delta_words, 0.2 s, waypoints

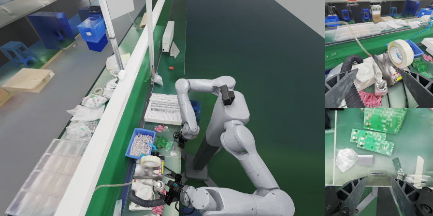R 137 1088 506, -24 97 3, 12 0 99, 42. L -3 828 161, -70 60 38, 47 -1 88, 78. Camera 1117, 0 77 63, 100 0 0

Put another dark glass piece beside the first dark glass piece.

R up 35 near 1 tipaway 0 open 1
